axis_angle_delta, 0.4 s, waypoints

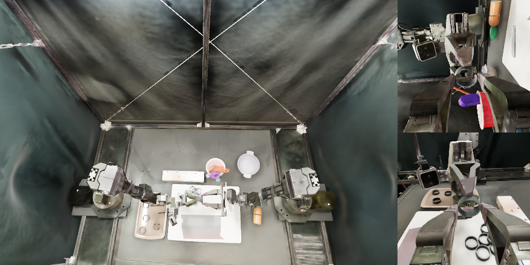R -21 -9 143, -1 100 -1, 100 1 0, 31. L -23 10 143, 0 -100 -2, 1 2 -100, 31. Camera -219 15 1234, 45 1 -89, 2 -100 0

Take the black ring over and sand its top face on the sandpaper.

right position: 0.0 0.0 0.0; gripper: 1.4
left position: 0.0 0.0 0.0; rotation: 0.60 -0.34 -0.72 0.1; gripper: 4.3
